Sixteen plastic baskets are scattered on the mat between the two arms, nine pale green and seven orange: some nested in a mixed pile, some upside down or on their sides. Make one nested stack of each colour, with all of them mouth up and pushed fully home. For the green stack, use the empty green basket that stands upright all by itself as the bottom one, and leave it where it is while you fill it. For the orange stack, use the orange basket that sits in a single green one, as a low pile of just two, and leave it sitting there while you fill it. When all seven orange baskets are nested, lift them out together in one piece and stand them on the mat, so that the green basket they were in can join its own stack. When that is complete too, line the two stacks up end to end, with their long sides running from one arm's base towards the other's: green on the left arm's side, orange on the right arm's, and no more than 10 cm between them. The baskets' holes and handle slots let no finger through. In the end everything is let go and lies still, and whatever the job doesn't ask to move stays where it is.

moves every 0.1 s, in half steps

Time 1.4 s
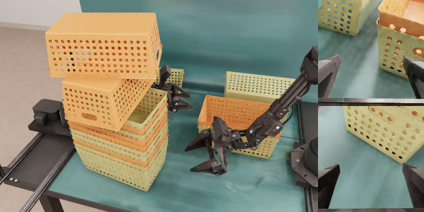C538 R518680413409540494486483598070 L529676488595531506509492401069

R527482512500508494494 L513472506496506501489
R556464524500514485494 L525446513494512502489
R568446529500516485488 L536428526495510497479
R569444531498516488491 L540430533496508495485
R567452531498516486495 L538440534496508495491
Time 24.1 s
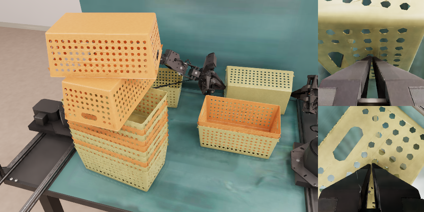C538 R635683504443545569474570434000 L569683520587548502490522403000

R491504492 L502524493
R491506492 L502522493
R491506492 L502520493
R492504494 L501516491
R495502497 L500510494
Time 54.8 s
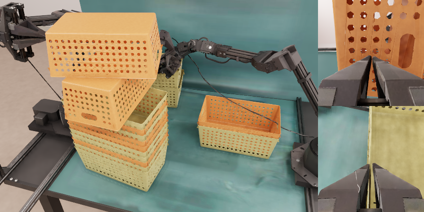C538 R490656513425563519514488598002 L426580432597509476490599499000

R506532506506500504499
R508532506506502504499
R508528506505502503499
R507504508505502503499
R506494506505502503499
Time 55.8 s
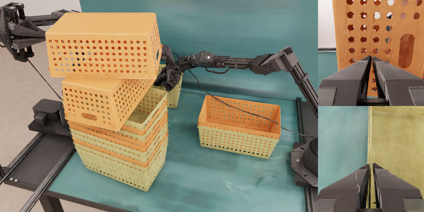C538 R490670513424562519515488598002 L426580432597509476490599499000

R508498504
R509506503
R507504502
R509504503
R509502503
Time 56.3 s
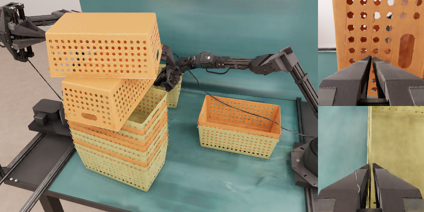C538 R490670513423560520516488598002 L426580432597509476490599499000

R511504501
R511504501
R511504503
R511502503
R512502505
R511504501
R511504501503498495526
R511502501503500497526
R512496505503500497518
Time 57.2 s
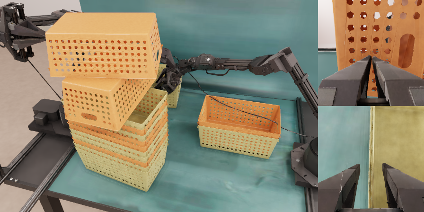C538 R491674513424562519515488598025 L426580432597509476490599499000

R506482504
R504476505
R502478506
R502480506
R501444504
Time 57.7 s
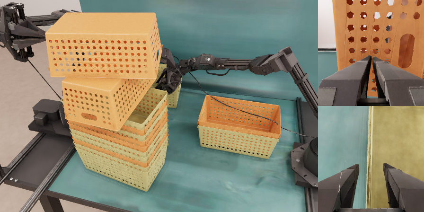C538 R492673513425563520515487598026 L426580432597509476490599499000

R501416502
R501378489
R503362476502500506500
R508358451502500508493
R510368432501500508493
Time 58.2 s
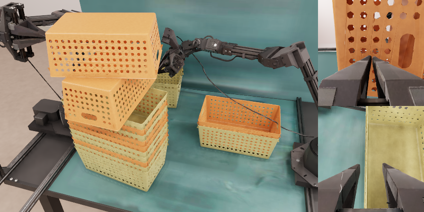C538 R495649510424561521517487598022 L426580432597509476490599499000

R513386408498498507492
R515402395497498505500
R520412393496498508494
R523416394496498508495
R525418393497498509494
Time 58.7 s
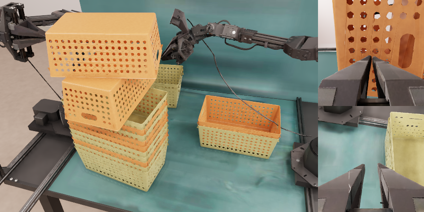C538 R500626490420557520518490598012 L426580432597509476490599499000

R526422391497498509500
R527426393497496509500
R527430393497496509500
R526434391497496509500
R524436390495496510500
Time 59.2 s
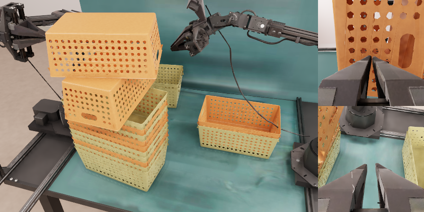C538 R508606467415550519518493598008 L426580432597509476490599499000

R517438388495494512492
R510442388495494512492
R497444385496492514500
R486446385496492514500
R474456399498492513500
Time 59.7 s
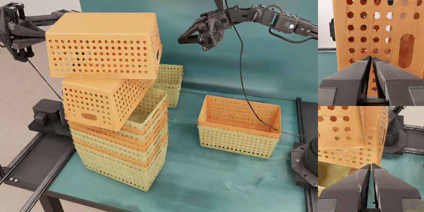C538 R512590443409540514514498599000 L426580432597509476490599499000

R468466418499492511500
R467472435499494509500
R467476448499494509500
R473490467501496504500
R470498472501496502500
